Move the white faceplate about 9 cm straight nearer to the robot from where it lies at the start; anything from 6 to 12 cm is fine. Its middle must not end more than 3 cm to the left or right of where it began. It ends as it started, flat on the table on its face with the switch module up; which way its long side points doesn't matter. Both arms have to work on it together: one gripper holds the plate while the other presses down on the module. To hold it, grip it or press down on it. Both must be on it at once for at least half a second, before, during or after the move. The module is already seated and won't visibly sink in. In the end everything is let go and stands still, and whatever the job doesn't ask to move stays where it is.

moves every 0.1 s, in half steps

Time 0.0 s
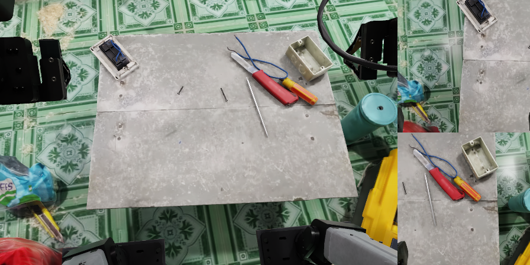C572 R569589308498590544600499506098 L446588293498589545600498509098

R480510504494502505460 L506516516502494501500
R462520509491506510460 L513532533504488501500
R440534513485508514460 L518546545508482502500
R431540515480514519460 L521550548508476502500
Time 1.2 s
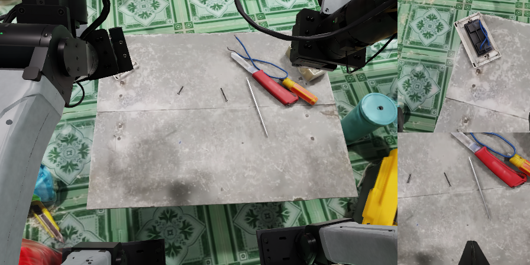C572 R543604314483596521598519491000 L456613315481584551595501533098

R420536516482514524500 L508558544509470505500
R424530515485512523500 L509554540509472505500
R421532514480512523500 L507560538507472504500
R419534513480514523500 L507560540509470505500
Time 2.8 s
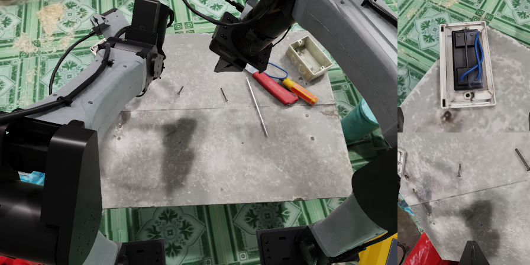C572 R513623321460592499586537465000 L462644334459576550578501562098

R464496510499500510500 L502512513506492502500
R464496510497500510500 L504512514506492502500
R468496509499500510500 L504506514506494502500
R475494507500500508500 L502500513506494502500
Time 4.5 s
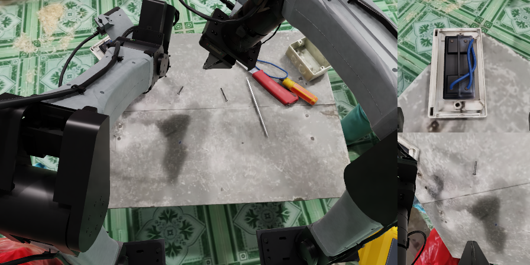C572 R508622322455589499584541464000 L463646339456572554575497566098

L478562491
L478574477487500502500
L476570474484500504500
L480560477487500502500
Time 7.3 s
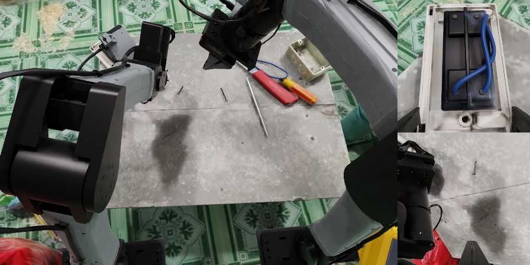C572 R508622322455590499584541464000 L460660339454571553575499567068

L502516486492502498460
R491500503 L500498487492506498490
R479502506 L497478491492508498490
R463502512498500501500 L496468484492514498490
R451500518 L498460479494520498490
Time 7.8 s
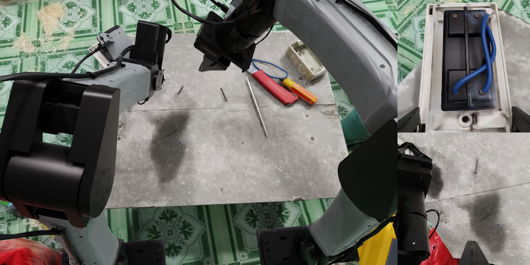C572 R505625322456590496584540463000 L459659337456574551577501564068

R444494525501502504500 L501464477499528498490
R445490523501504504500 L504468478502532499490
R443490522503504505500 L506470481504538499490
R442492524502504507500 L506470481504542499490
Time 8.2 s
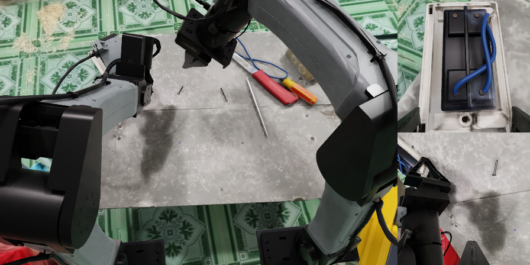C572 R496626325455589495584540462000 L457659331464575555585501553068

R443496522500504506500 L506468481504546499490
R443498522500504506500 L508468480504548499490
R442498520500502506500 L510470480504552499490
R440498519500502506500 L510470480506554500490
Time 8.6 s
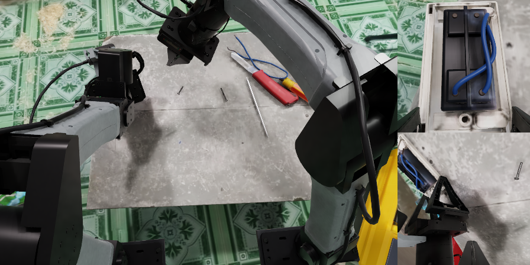C572 R488629327454589495583540461000 L455659325477576561594500535068

R440498519500502506500 L512470483506556500490
R440502518500502506500 L513470483506558500490
R443504516500502506500 L513470483508560500490
R443506514500504508500 L515470484508560500490
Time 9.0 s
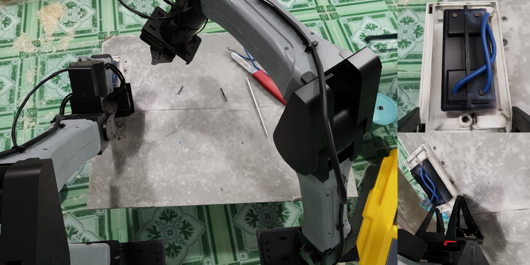C572 R480632329454588494582540460000 L453659319492577563599500513068

R443508514500504508500 L517470486509560498490
R444508512498502508500 L519470487511560499490
R443512510498502508500 L519470487511558499490
R445514509498502508500 L521470487511556499490
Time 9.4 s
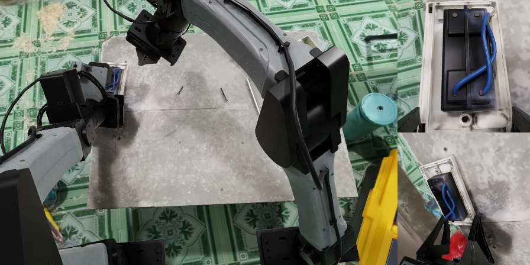C572 R473637331452588494581541458000 L451659315508578563599498490068

R446516507498502508500 L520478489511552499490
R448516507500502508500 L519486491511550499490
R452516506500502508500 L518492495511544499490
R459514504498502508500 L517496499511536497490
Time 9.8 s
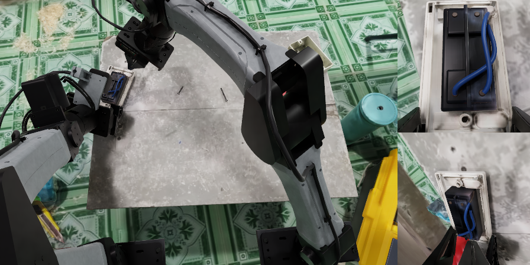C572 R466642332451587493580542457000 L451659312520577561596499471068

R463510504498500506500 L516498501509530497490
R472500504500500506500 L518496503507522498490
R474498503500500506500 L517496505505516497490
R476496503502500507500 L515496507503510497490
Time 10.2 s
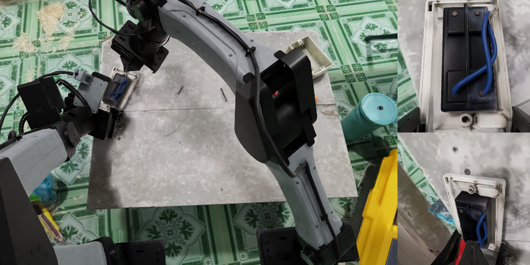C572 R464645332450586493579542456000 L452660311525575561593499463068

R477500501500500506500 L512498508503508497490
R477506499 L510498507503506497490
R478510497 L510500507502506499490
R478510497 L508502507
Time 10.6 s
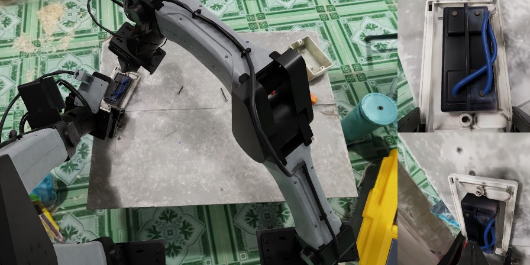C572 R462647332450586493579542455000 L452660312526575561592499462068

R482504499 L508502507
R484496499 L507502504
R487492500 L507502504
R487492500 L507502504
R487492500 L507502504
R487492500 L507502504
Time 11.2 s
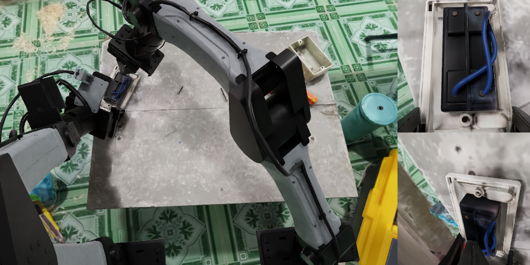C572 R461648332449586493579542455000 L452660312527574562592499462068

R489492501 L507502504
R491492502 L507502504
R495494503 L507502504
R498496501 L507502504
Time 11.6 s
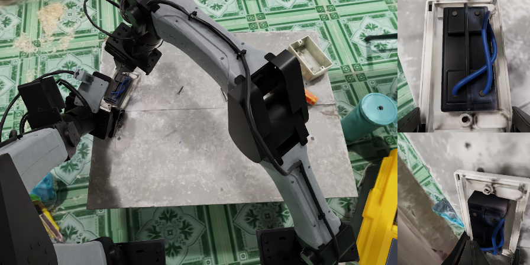C572 R460647332448585493578544456000 L452660312527574562592499462068

L508502502
L507502504
L507502504
R498516493 L507502504
R495532488 L507502504
R501544484 L504500501
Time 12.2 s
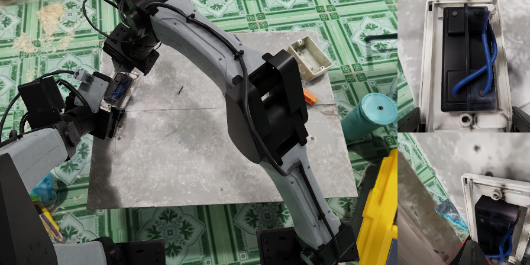C572 R458649332447584494577546457000 L452660312527574562592499462068

R508544481495500496500 L500498500
R512534487
R519530487
R521524485
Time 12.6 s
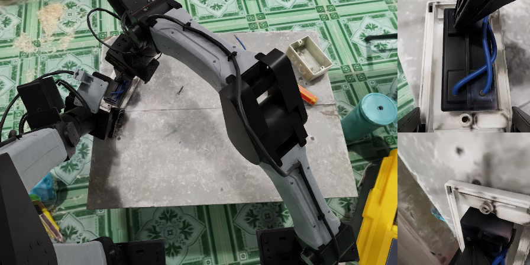C572 R457654331445584494577547457000 L452660312527574562592499461068

R525522487495502494500
R525520487496502493500
R527526487494502492500 L501496502
R529532486495502490500 L501496504
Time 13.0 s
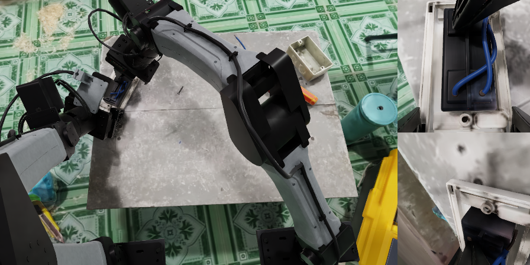C572 R457654331444583494576548457000 L452660312527574561592499461068

R532536485495502490500 L501496504
R534540485495502490500 L501496504
R534540485493502488500 L501496502
R534540485493502488500 L501498502
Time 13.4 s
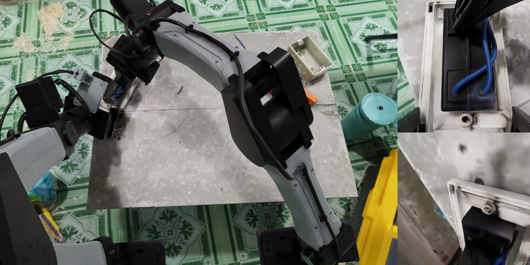C572 R457654331443582495576550458000 L452660312527574561592499460068

R534538485493502488500 L501498502
R534540485493502488500
R534540485492502485500
R534538485492502485500
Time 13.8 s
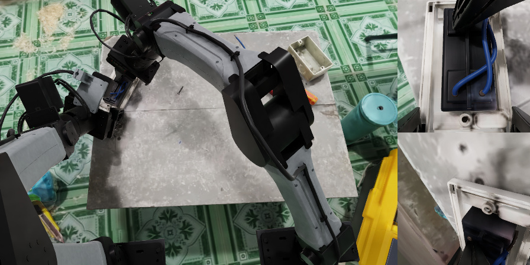C572 R457654331442582495575551458000 L452660312527575561592499460068

R533538487494502486500
R531538486494502486500
R533538487494502486500
R533538487494502486500
R532538485494502486500
R534538485492502485500
R519514493492502485500 L501496502
R501488502493502488500 L499494502
R488476513498502491500 L499494504
R497454511504502495500 L498492506500500500530
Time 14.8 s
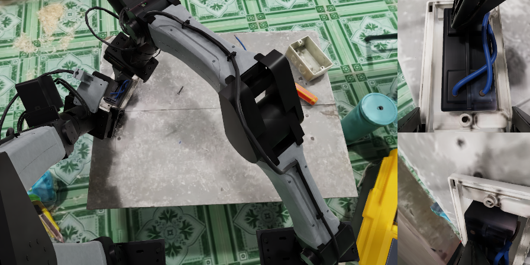C572 R457652330446584491578545456000 L452660312528575560592498460071

R515436498504502495500 L496488507502500501530
R534426491505502497500 L495486509504498501524
R543410490507502498500 L494480513
R539408495510504501500 L495482511
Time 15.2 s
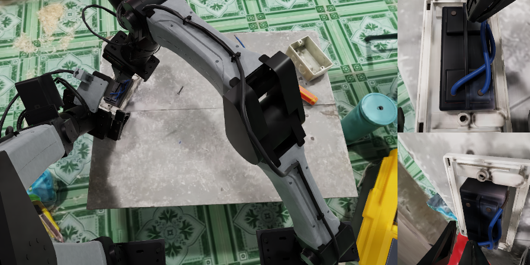C572 R459647327449585488579541454000 L452660312529575559591496460097

R542400494511502503540 L492462512
R550406488510502501540 L488442511
R556414488507502498540 L485412508509498505500
R555414490506502500521 L479386502515498507500
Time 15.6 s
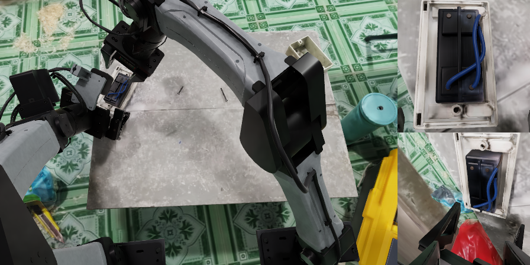C572 R463636324448585489579542455054 L453655310531578555591492460097

R545428497508502500511 L477398501517498507500
R535442500508500500500 L478422504517500507500
R530456499508500500500 L484446504512500508500
R527460502508500500500 L487456500510500507500
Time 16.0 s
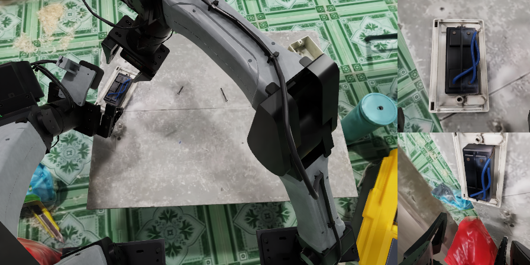C572 R465632324449585489579542455059 L452646308531577556592493460097

R526456504508500500500 L486454504512500508500
R526454504508502500500 L484454504514500508500
R524450505510502503500 L484454504512500508500
R523446507511502503500 L485456502512500508500
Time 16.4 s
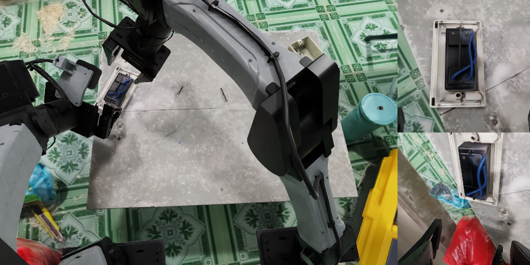C572 R466632323449585488579540454059 L451644307531577557591493460097

R523448507511502503500 L486460506512500508500
R522448509511502503500 L487466509512500508500
R523452507510502503500 L487470509512500508500
R522454509510502503500 L487472509510498507500
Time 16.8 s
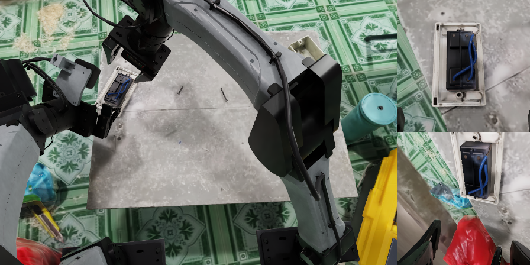C572 R466631323449585488579541454059 L451642307531576557591494460097

R522454509510502503500 L487472509510498507500
R520454508510502503500 L487472509510498507500
R517458507510500503500 L489476507509498505500
R511472503508500502500 L493486504505498504500
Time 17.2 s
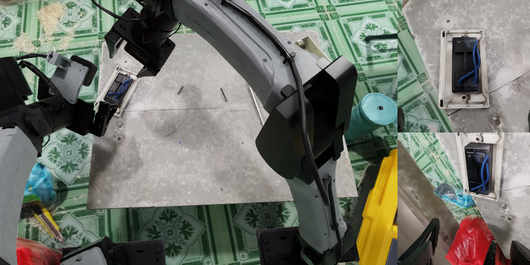C572 R468627324448585491578543455059 L450640308529575560592496460097

R506490502 L495496503
R502504501 L498498501
R502512501 L498500501
R502512501
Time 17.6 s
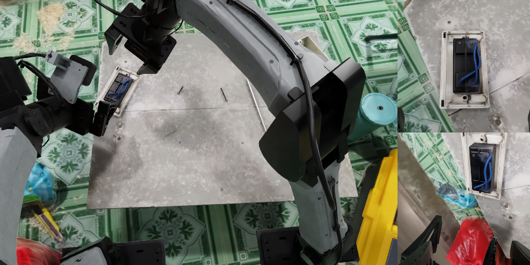C572 R469624324447585493578545456059 L450639308529574560592497460097

R500512500
R500512500
R500512500
R500510500
R500508500
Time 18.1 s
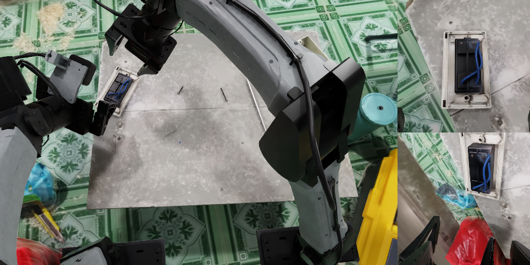C572 R469624324447585492578544456060 L450639308528574561592498460097

R500508500
R500508500
R500506500
hold
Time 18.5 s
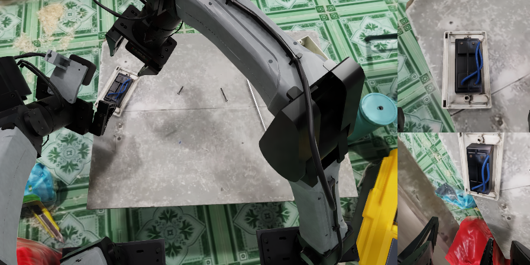C572 R469625324448585492578544456060 L450639308528574561592498460097

hold
hold
hold
hold
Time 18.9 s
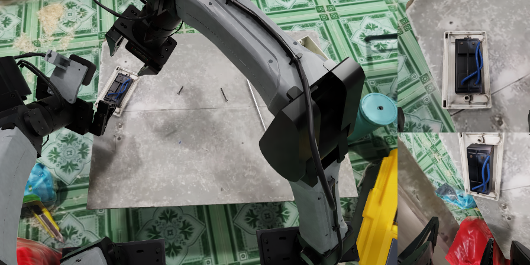C572 R469625324448585492578544456060 L450639308528574561592498460097

hold
hold
hold
hold
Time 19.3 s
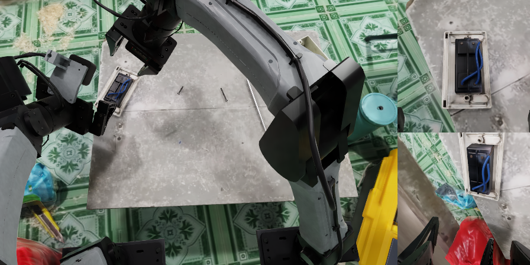C572 R469625324448585492578544456060 L450639308528574561592498460097

hold
hold
hold
hold
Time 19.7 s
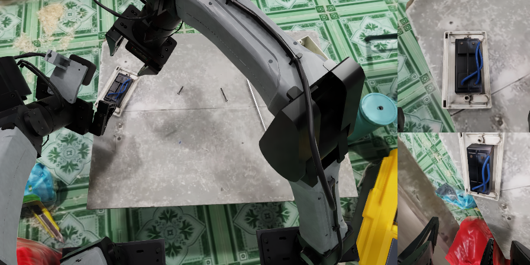C572 R469625324448585492578544456060 L450639308528574561592498460097

done
